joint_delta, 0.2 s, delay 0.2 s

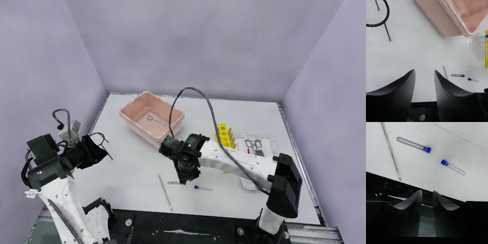R joints 65 102 88 -67 10 42, 149 -2 138, 22 7 -97, 38 -93 2, 20. L joints 41 41 52 -60 40 5, 189 327 228, 80 -15 -58, 14 -90 42, 33. Camera -130 -2 835, 63 4 -78, 7 -100 0

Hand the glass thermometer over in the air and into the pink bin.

R523832861379414484501 L500500500500500500501
